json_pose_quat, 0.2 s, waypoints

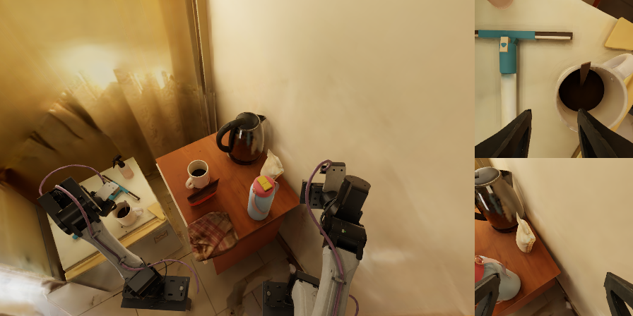R 273 -267 309, 82 3 -57, 2 -100 -2, 90. L 314 518 -61, 35 -10 -93, -42 -91 -6, 40. Camera -96 -27 1000, 54 1 -84, 5 -100 2
{"right": {"position": [0.273, -0.267, 0.309], "rotation": [0.015, -0.886, -0.006, -0.463], "gripper": 0.090}, "left": {"position": [0.314, 0.518, -0.061], "rotation": [0.012, 0.959, -0.216, 0.184], "gripper": 0.040}}

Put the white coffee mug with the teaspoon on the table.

{"left": {"position": [0.312, 0.515, -0.063], "rotation": [0.014, 0.960, -0.219, 0.171]}}
